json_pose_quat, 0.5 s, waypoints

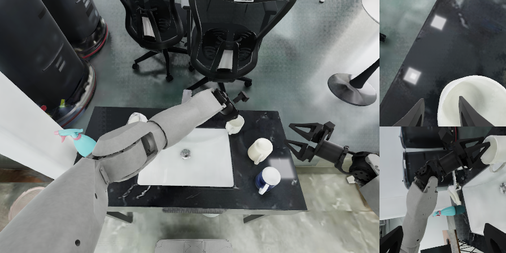R 476 -297 268, 62 75 -22, -15 -17 -97, 88. L 693 -169 81, 23 -53 -81, -91 -42 1, 37. Base. Head 0 58. Camera 158 59 819, 53 -2 -85, 0 -100 2
{"right": {"position": [0.476, -0.297, 0.268], "rotation": [0.586, -0.735, 0.268, -0.210], "gripper": 0.088}, "left": {"position": [0.693, -0.169, 0.081], "rotation": [0.168, 0.802, -0.514, 0.254], "gripper": 0.037}, "base": [0.000, 0.000, 0.000], "head": [0.000, 1.019]}

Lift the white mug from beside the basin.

{"right": {"gripper": 0.090}, "left": {"position": [0.694, -0.176, 0.072], "rotation": [0.170, 0.801, -0.515, 0.253], "gripper": 0.000}}
